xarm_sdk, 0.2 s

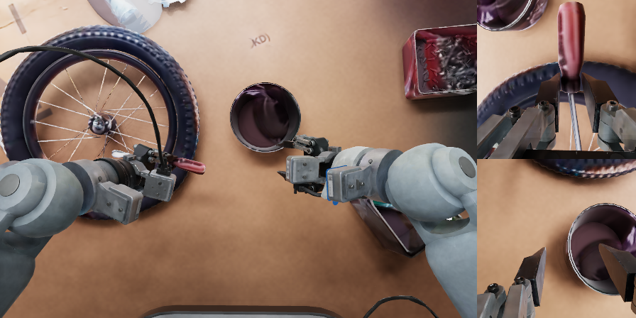R 356 -80 167, 19 52 -83, 97 5 24, 52. L 352 134 151, 22 -39 -89, -90 26 -34, 20. Camera 294 3 847, 9 0 -100, 0 -100 0
right.set_servo_cartesian([355.6, -80.1, 167.0, 163.6, -30.0, 101.0])
right.set_gripper_position(435)
left.set_servo_cartesian([351.7, 133.6, 151.1, -159.0, -17.1, -112.7])
left.set_gripper_position(164)

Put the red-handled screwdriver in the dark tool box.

right.set_servo_cartesian([348.3, -77.9, 188.5, 162.2, -35.4, 98.8])
right.set_gripper_position(439)
left.set_servo_cartesian([355.7, 93.3, 154.6, -158.8, -17.5, -113.2])
left.set_gripper_position(0)
